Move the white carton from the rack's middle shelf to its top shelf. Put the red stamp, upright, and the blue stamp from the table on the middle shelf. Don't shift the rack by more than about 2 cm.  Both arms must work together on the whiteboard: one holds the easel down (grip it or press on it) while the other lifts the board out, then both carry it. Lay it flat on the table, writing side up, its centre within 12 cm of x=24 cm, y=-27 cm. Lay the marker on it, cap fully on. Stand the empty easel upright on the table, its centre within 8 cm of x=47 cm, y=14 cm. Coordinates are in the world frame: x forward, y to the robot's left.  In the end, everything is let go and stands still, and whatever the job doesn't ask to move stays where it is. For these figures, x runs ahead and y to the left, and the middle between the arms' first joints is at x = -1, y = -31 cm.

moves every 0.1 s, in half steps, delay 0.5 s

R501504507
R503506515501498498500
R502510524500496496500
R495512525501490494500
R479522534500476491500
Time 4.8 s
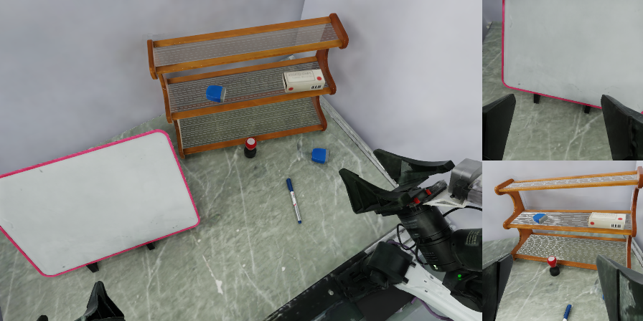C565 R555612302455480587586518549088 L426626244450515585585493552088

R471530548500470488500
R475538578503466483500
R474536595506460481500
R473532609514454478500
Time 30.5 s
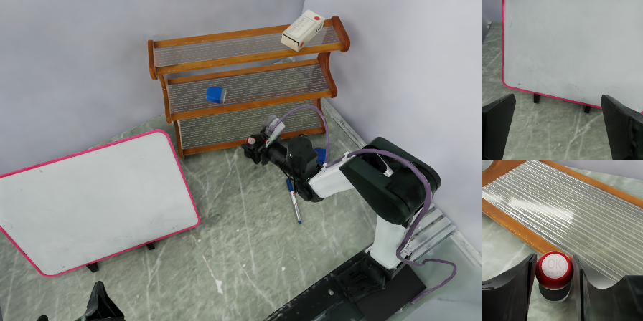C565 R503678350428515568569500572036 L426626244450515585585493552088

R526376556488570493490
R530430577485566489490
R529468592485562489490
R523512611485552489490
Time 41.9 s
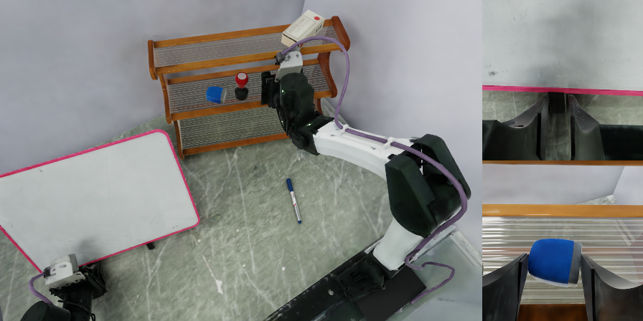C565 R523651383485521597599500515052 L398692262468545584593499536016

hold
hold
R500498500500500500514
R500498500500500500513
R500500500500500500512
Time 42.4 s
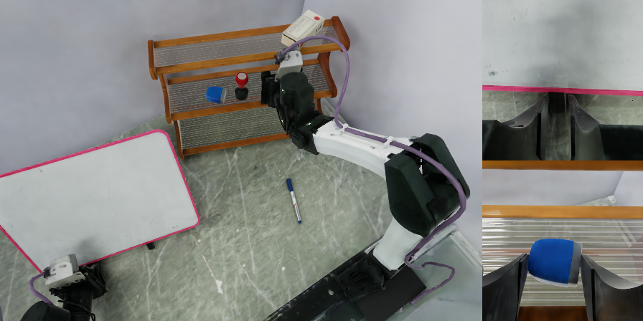C565 R523651383485521597599500516052 L398692262468545584593499536016

hold
hold
hold
hold
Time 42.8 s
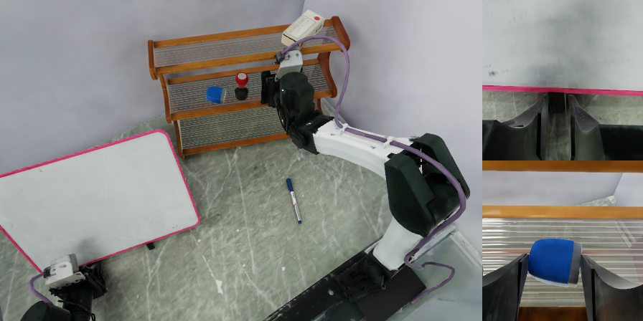C565 R523651383485521597599500516063 L398692262468545584593499536016

R503494483
R505486466502502501500
R511484431
R518482398
R517480367501498503500
R510482355502494505500
R479500358493476517500
R451516362485460526500
R418530376479442534500
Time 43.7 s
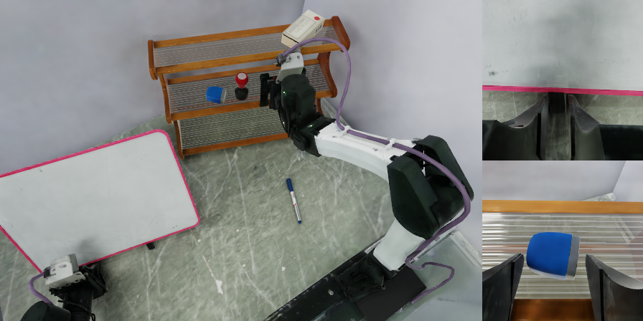C565 R525651378484522596599499516064 L398692262468545584593499536016

R395546377472428537500
R381550376470418541500
R373542371470414545500
R370530368471412548500
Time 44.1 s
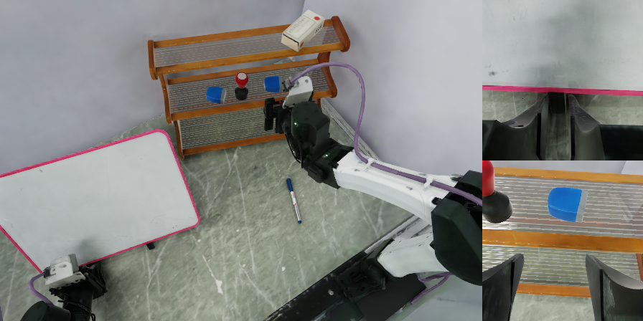C565 R523648357474521594597503526064 L398692262468545584593499536016

R367530366471410548500
R370532360472408546500
R375528359471408548500
R384518359474412547500
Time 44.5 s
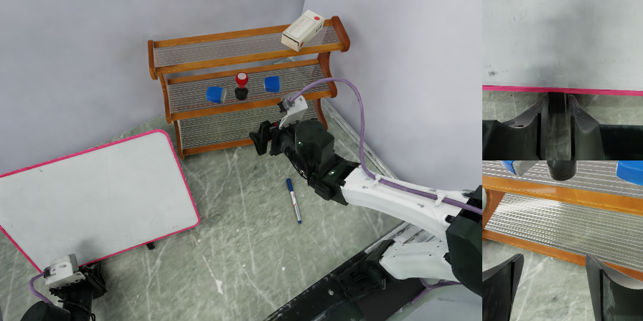C565 R509655342442526577581522554064 L398692262468545584593499536016

R393504364475414548500
R412482387484430544500
R428460412490442543500
R460450441498462533500
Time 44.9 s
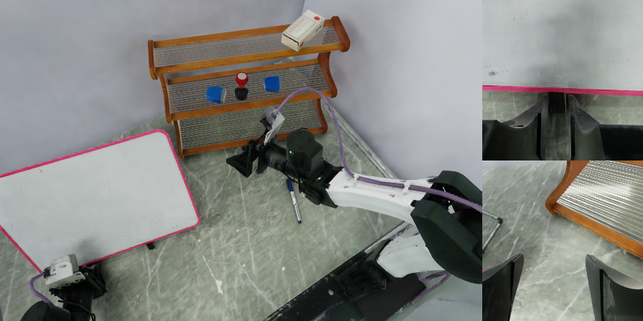C565 R490663327413522544549544575064 L398692262468545584593499536016

R479452460501476523500
R492464473501488514500
R496476479500492509500
R495480484499494506500
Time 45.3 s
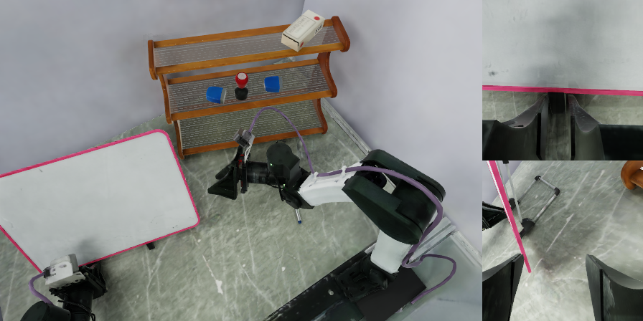C565 R476670311401511509514561578064 L398692262468545584593499536016

R495484484499494506500
R496486486500496504500
R498490492
R500494496
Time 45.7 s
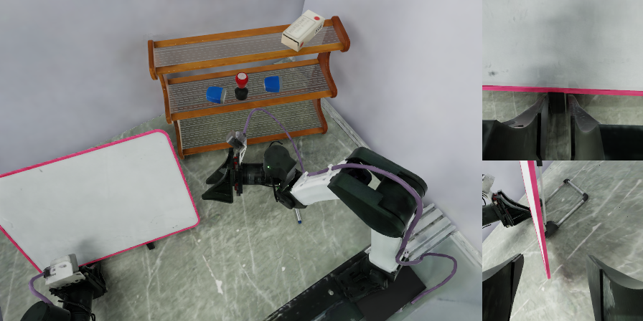C565 R474666308400503502503561579064 L398692262468545584593499536016

hold
hold
hold
R478496502500490509482
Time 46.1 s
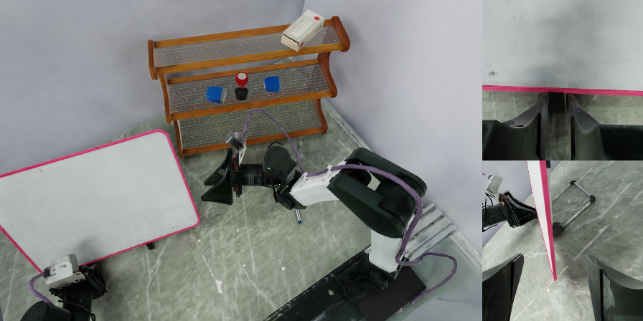C565 R473665306400500499500561579064 L398692262468545584593499536016

R457492503500478516482
R419492493499472522486
R395504478497470521500
R394510459496474516500
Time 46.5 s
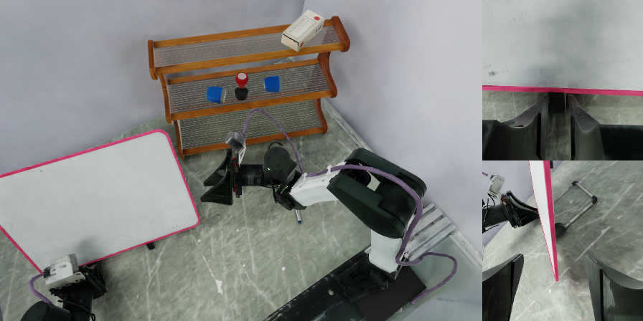C565 R473665306400500499499561579064 L398692262468545583593499536016

R399508455496480511500
R421506469497490505500
R438508484
R465518501495504497500
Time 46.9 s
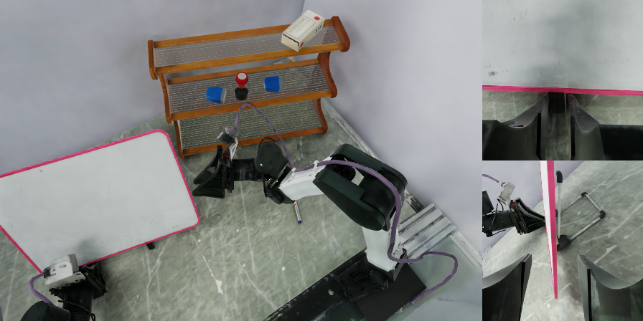C565 R463662307401490489485559579046 L398692262468545583593499536016

R480528512492506493500
R489536519491508491500
R491536520491508491500
R491534520491508491500
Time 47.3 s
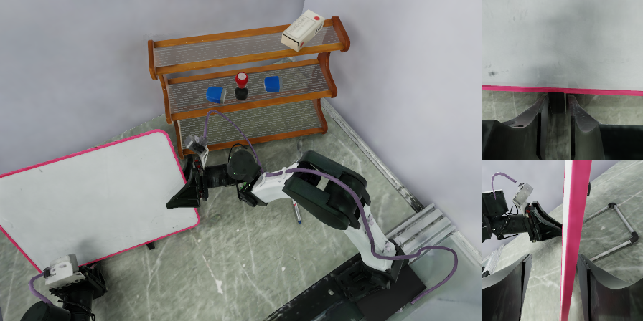C565 R449659298404482476470556577046 L398692262468545583593499536016

R492530518493508492500
R493530517493508492500
R496522511495506493500
R497512510
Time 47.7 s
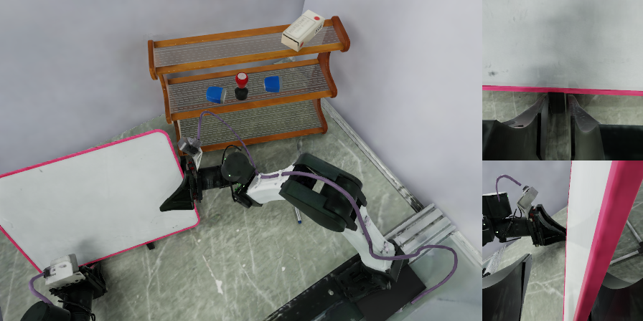C565 R447659297405482476470556577046 L398692262468545583593499536016

R499506506
R498504503
hold
hold
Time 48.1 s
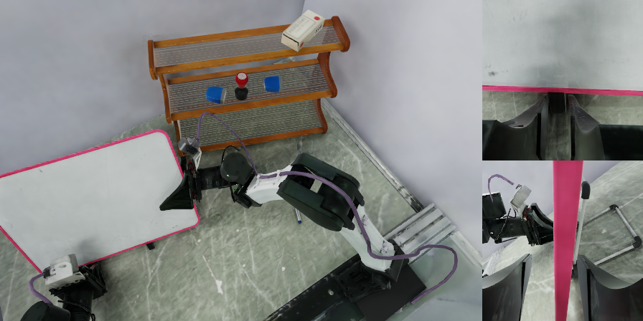C565 R447662299404484479473559576046 L398692262468545583593499536016

hold
hold
R500500500502500501460
R500500500502500501460
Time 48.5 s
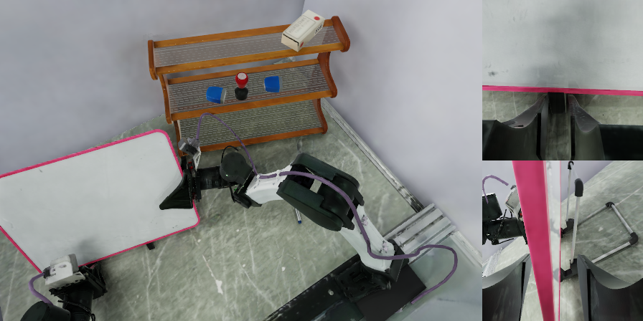C565 R446663300403485480475560576046 L398692262468545583593499536016

R501498498502498501466
R500498500502500501495
R500498500500500500495
R500498500502500501495
R498484508
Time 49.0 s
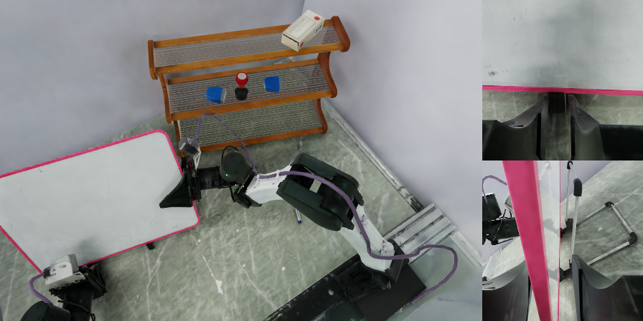C565 R446663300403485480475560576006 L398692262468545583593499536016

R495470518
R490454526
R488438530
R489422535
R495408538502502505495
R496398539502504508495
R500388541501506510495
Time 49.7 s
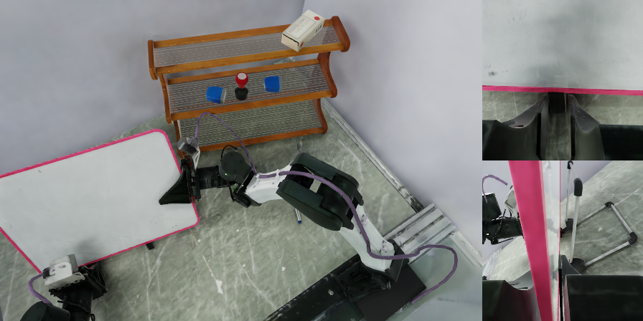C565 R445663300403486479475561576006 L397692261468545583593499537016

R505392537502508513495
R506398533502510513495
R507402532501512514495
R508402530500512516495
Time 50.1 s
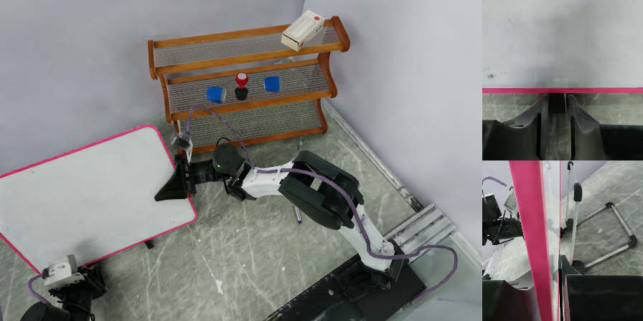C565 R443661302404490475474562574006 L398691262468545583593498537016

R508404530500512516495
R508404530500512516495
R507406529500512516495
R506410526502510517495
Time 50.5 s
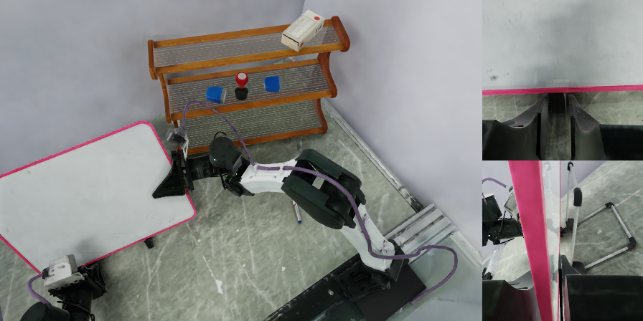C565 R442659303404492474475562574006 L398691262468545584593498536016

R503418523503510520495 L500506496
R501432514504508518495 L501508494495496497490
R495452504509504517495 L501510494496494495490
R492480489514498512495 L503510495497494494490
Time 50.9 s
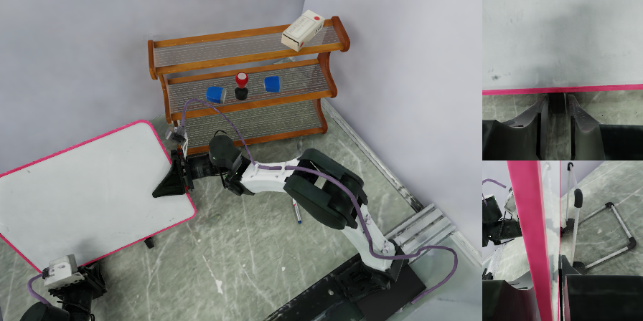C565 R443658303404493474476563574006 L398691262469544584594499535016

R491506475515492506495 L502508497497496494490
R495520468512488502495 L504506497497496494490
R498524471510488499495 L504506497498498495490
R499526474508488498495
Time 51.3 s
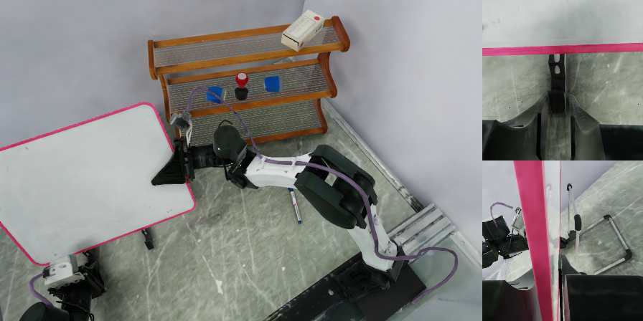C565 R444647310402487483479565573006 L397690262468543584594501535016

R499528477505490496495
R499528486503492495495
R500528496498498495495
R500526504496500495495
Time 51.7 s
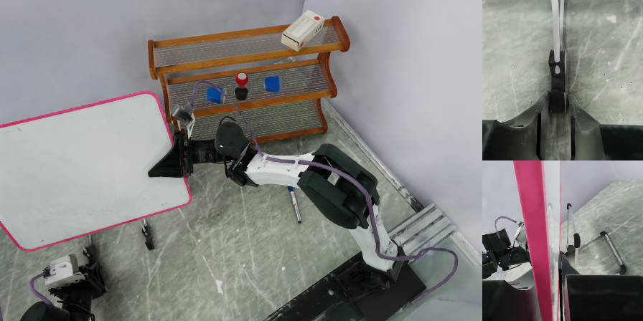C565 R444644311403483485478562576006 L398691262468545583593500536016

R500524509494502494495
R500518509496504495495
R501508507
R500500504
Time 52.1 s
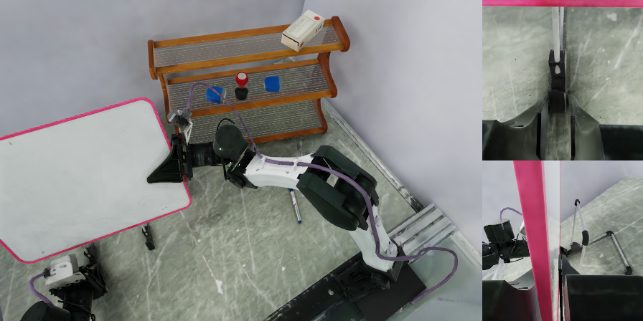C565 R444644307404484478473558577006 L398692261468545583593499536016

R502500505
R500500504
R510496503495502497495 L475498488500496500490
R518492501493500496495 L451498477500492500490
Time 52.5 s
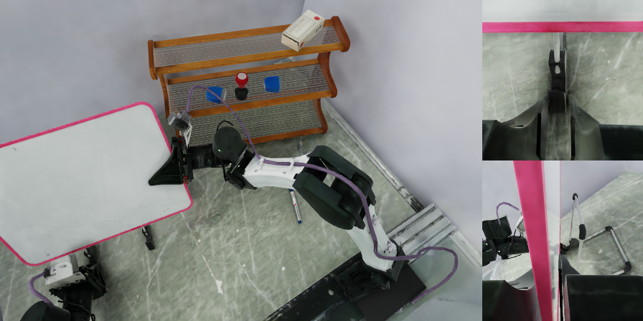C565 R443647307404485478473559576006 L398692261468545583593499536016

R531486499491500495495 L413498458500484500490
R540476497489498496495 L381498442502478501490
R567462508484496496495 L366498436501472503490
R589446520481496496495 L362498436502468505490
R595444526469492490495 L378498443501464503490
R589446525458488485495 L391498448501460503490
R569454509447482480495 L411498459501460503490
